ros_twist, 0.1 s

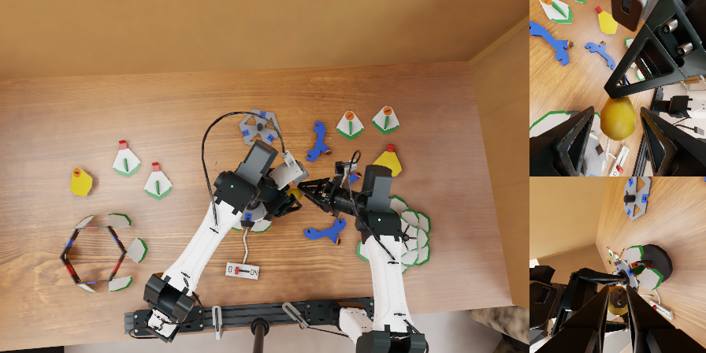R 350 -147 200, 36 80 -48, -38 -34 -86, 21. L 331 -108 193, -14 -67 -73, -78 -38 50, 61. Camera 271 -28 1115, 12 -2 -99, -4 -100 1

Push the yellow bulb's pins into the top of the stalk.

right_twist: {linear: {x: 0.000, y: 0.000, z: 0.000}, angular: {x: 0.00, y: 0.00, z: 0.00}}
right_gripper: {position: 0.000}
left_twist: {linear: {x: 0.012, y: 0.012, z: 0.007}, angular: {x: 0.09, y: -0.10, z: 0.06}}
left_gripper: {position: 0.061}
